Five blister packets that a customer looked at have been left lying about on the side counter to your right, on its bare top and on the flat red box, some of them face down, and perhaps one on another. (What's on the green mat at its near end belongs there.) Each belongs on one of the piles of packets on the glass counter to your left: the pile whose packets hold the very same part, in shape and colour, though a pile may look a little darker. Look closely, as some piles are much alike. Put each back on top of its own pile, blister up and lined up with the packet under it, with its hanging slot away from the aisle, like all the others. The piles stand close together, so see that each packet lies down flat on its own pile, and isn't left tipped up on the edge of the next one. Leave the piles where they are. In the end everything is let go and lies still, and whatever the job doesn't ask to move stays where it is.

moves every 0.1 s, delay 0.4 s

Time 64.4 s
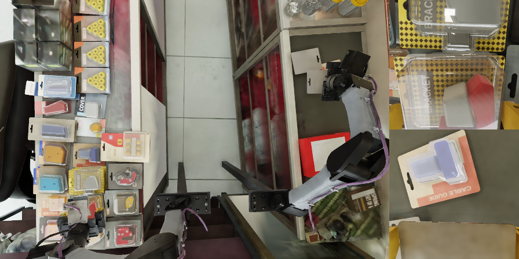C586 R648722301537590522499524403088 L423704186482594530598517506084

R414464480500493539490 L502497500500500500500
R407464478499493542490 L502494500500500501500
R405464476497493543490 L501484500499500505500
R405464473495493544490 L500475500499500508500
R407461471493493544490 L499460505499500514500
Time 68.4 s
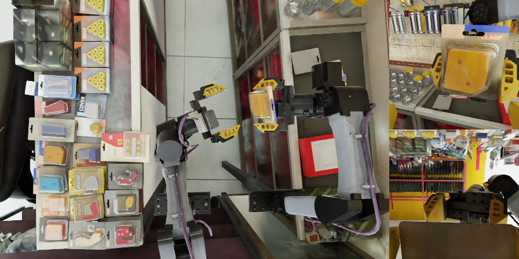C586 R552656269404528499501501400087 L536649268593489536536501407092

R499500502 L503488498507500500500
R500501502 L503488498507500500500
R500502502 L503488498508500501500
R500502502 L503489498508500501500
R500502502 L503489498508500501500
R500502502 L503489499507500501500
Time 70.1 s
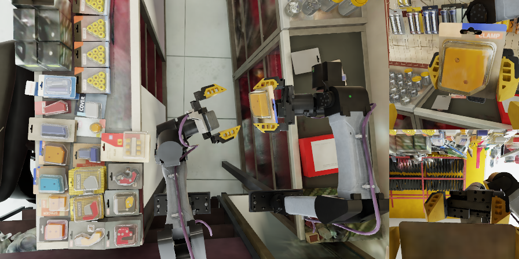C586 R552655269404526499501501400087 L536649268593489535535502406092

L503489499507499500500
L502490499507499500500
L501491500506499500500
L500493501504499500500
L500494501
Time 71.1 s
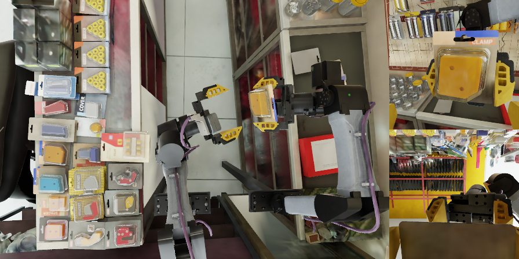C586 R552656269404526499501500400087 L537647267593488533534507406092

L513494503502505500500
L520491506502507500500
L525489507502509500500
L527488506502510500500
L524494507500509500500
L522498506499508500500
L517502505498506500500
L514503504497505500500
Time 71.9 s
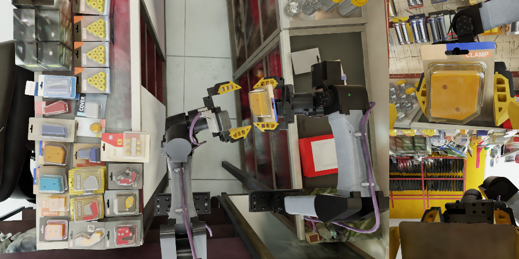C586 R552656269404526499501500400087 L544643268596487524526511404092

L509503503497503500500
L505503503497502500500
L502503503497501500460
L501503503497501500460
L501503502498500500468
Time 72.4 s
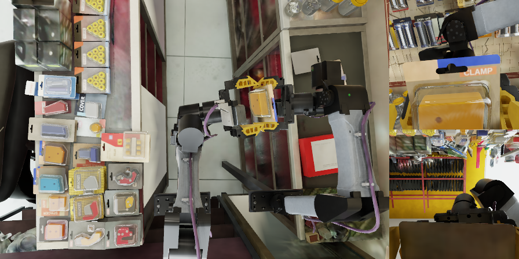C586 R552656269404526499501500400087 L552642269598486515516513402092

L501503501498501500478
L501502501498501500478
L501502501498501500478
L501502501
L501502501
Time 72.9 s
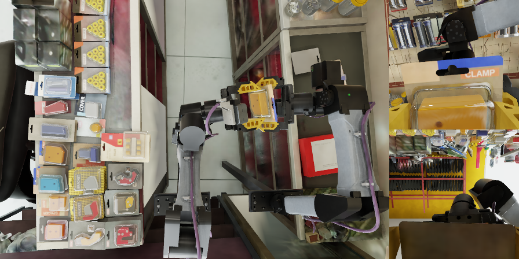C586 R552656269404526499502500400087 L553642270598486514516512402064

L501503501
L501502501
L501502501
L501502501
L501502501
L501502501
L501502501
L501502501
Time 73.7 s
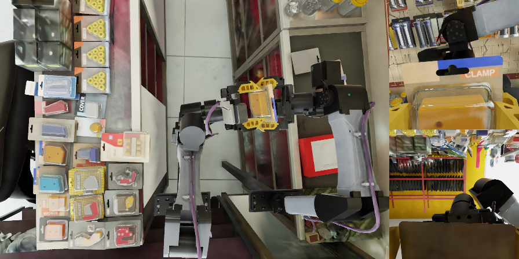C586 R552656270404526499501499400087 L553642270598486514515512402064

L501502500
L500502500
L500502500
L500502500
L500502500
L500502500
L500502500
L500502500
L500502500
hold
L500502500
L500502500
L500502500
L500502500
hold
R500500499500500500514
R500501499500500500506
R500500499500500500505
L500498500
R503501501 L499495500
R503501501 L499495500
R505501501 L497495499501497499490
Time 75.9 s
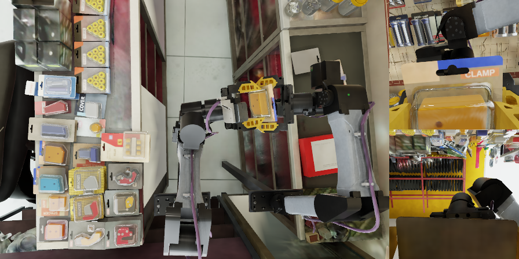C586 R551656269403526498502500400092 L553643270598487513514511402064

R507501502498503500500 L495495499502497499490
R517504504498506498500 L484494503499492499490
R527508507498509496500 L473494507497487498490
R539521515501511487500 L455496519490479496490
R548534522505512479500 L440496530486472494490
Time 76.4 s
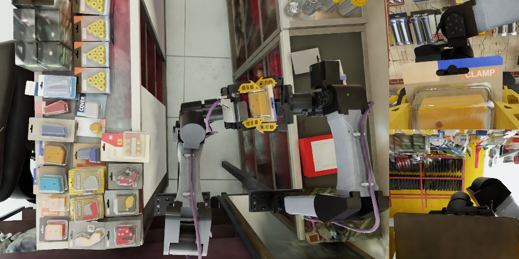C586 R551656269403526498503502400092 L553643270598488512513509401064

R553553533510509466500 L428500541480465491490
R557566543514506456500 L422506547475462490490
R563575554515504449500 L416512545473460489490
R571578561515503445500 L412513541473459490490
R578577563514503444500 L408512533475459492490
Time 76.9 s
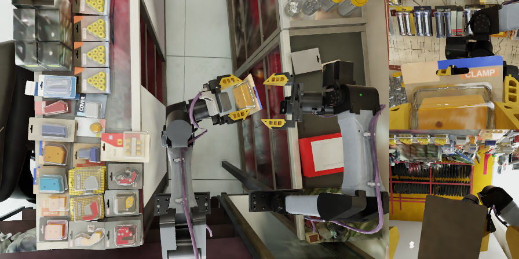C586 R560659273406534507494505400092 L541645277595489531530495405064

R584573564514504443500 L406511525476460493490
R589569564513504443500 L405514515477461494490
R593565564513504443500 L404518507476462495490
R597561564512504442500 L404521498476463496490
R601557562511505442500 L404524492475464496490
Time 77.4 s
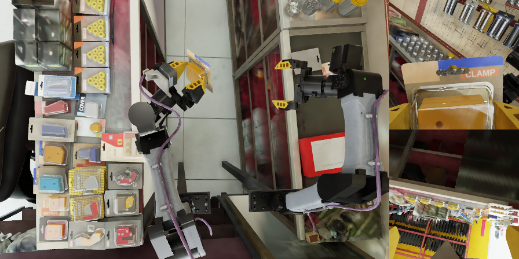C586 R576680288431571515500521402092 L513654293572499570563457435064

R601553557509505444500 L405530484475465496490
R600548552507506446500 L407534477473465496490
R590540541506507455500 L410533468473466496490
R581532532505508462500 L411529461473468497490
R564518521504508473500 L414527453473469498490
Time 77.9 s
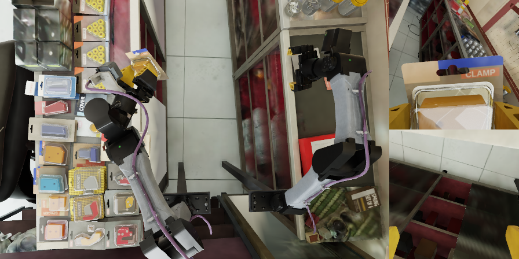C586 R603706310487596523519525405092 L473663298529525592576435494064

R550507516505508480500 L417527447473470499490
R539499511505508485500 L423528440472472499490
R532498508504507487500 L427528436471474498490
R530499507504507489500 L431526430470476498490
R529500506503507490500 L434525426469477498490
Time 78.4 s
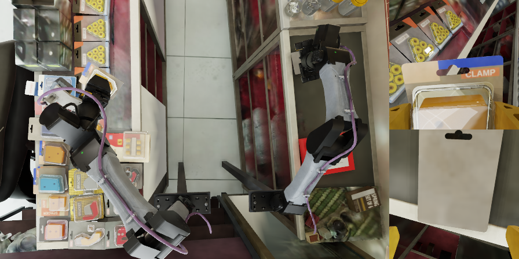C586 R622722320522595523528517406092 L438675287494556582559436549064

R528502505503507490500 L441526420468479498490
R528502504503508490500 L446526416467480497490
R528503503502508490500 L454528417467484496490
R527502503502508490500 L460528419468486495490
R527503503502508491500 L473528433473491494490
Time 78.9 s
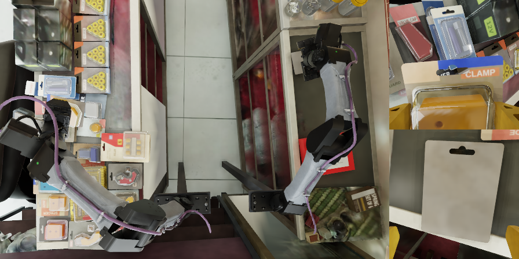C586 R624722321526593525529517406092 L408686265474581552532457584064

R527503502502508491500 L484526446478495494490
R527503502502508491500 L494518465484499496490
R527504502502508491500 L497510479489501498490
R527504502502508491500 L496501487493502500490
R527504502502508491500 L495497490496502502490
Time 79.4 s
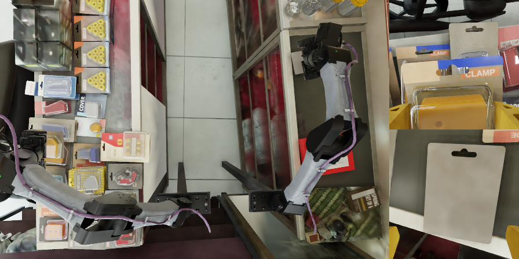C586 R624721322526593525529518406092 L390698240472595515510487599064

R527504502502508491500 L495497491497502502490
R527504502502508491500 L496497491497501502490
R525502502502507492500 L496497491497501501490
R519500501502506493500 L496497491497501501490
R512497502502504494500 L496497491497501502490
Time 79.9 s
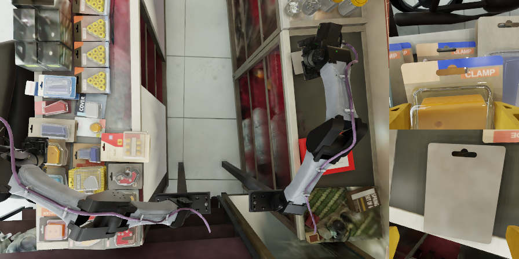C586 R625721322526593525529518406092 L389702235476597507508495600064

R507496502502503496500 L495497492497501502490
R505497501501503496500 L495498492497501502490
R504497501501502497500 L495498492497501502490
R504497500501502497500 L495498492497501502490
R504497501501502497500 L495498492497501502490
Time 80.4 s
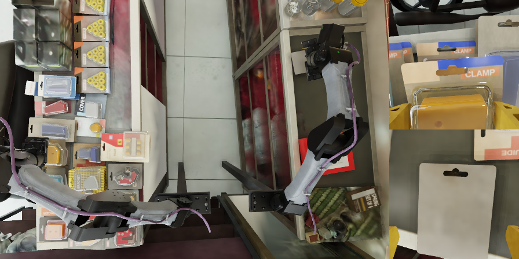C586 R630723322532592525526516405092 L389702235476597507508495600064

R504497500501502497500 L495498492497501502490
R504497500501502497500 L496498492497501502490
R504497500501502497500 L496498494
R504497500501502497500 L498498496
R504497500501502497500 L499498498
R504498499500502497500 L499498498
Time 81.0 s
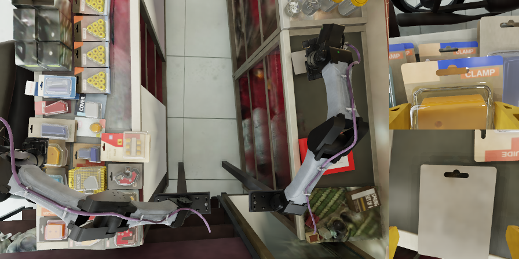C586 R630723322532591525526517405092 L389702234475597505509497600064

R504498499500502497500 L499498498
R504498499500502497500 L499498499
R504498499500502497500 L499498499
R504497499500502497500 L499498499
R503498499500502497500 L499498499
R502498500 L499498499
L499498499
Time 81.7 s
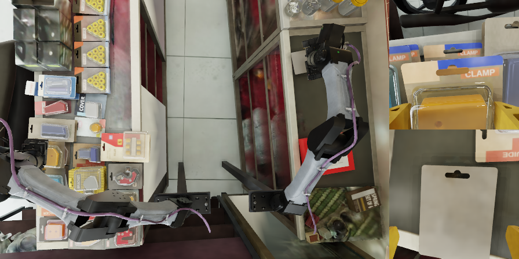C586 R630723322532591525526517405092 L388702233475597504509498600064

L499498499
L499498499
L499498499
hold
hold
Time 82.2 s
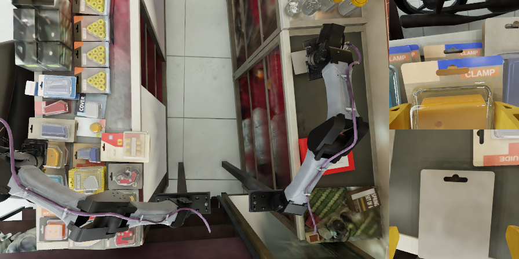C586 R631722322534591525525517405092 L388702233475597504509499600064

hold
hold
hold
hold
hold
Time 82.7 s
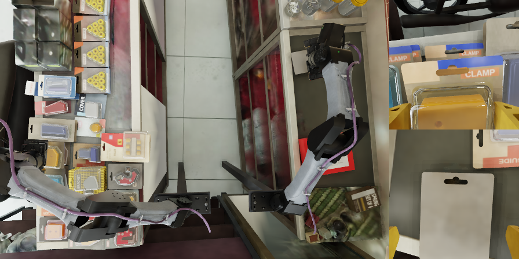C586 R632722322536590525524517405092 L388702233475597504509499600064

R503501499 L498502501
R507502500500501500500 L496504502
R516505500500503500500 L492511504500501499490
R526508499500504500500 L489519505
R528511498499505500500 L493528503498501496490
R526513498499504500500 L498532501497501494490
R514515501 L500527500498501495490
R504515502498500500500 L500520500498500496490
R500514505 L501514500499500497490
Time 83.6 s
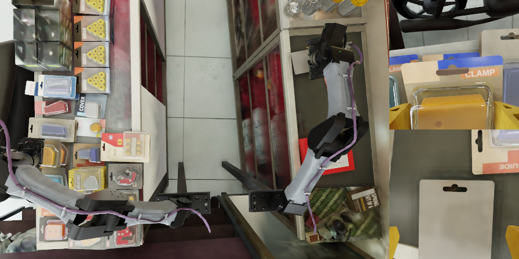C586 R635724323536590524522517404092 L385703234473596504510498600064

R500512506 L501511500
R500508504 L501509500
R500504504 L501509500
R501501505501499500500 L501509500
R501500505 L501509500
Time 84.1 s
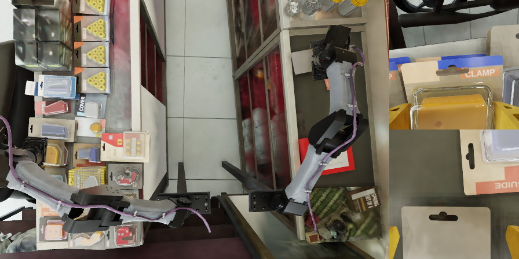C586 R641730323537590522518516403092 L385710235477597502510500599064

R500501503 L501509500500500498514
R499501503500499500500 L501509500500500498513
L501509500500500498511
R499502498 L501509500
R499502498 L501509501
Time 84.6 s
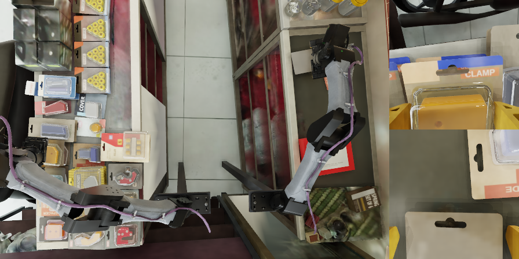C586 R642731326537590523518517403092 L385710235477597502510500599064

R499502498 L501508501
R499502498 L501504501
R499502498 L501499501500500500500
R499502498 L500488501501500502500
R499502498 L501478501502500504500
